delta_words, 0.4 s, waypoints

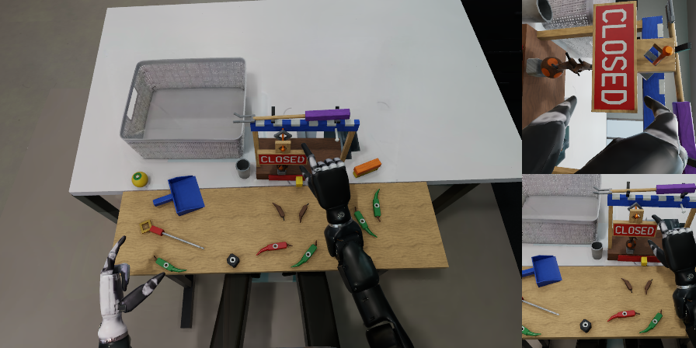R 69 687 389, -47 16 86, 0 -98 18, 71, tips 2 74 170, 3 158 185, -10 96 122, -27 101 119, -48 106 117. L -277 693 162, 72 -7 69, -63 -49 60, 95, tips -7 73 166, -6 181 169, 7 109 114, 24 112 115, 42 111 114. Camera 862, -4 89 45, 100 4 0

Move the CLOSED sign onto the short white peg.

R left 3 up 1 away 3 tipaway 1 close 71t500510498i499486501
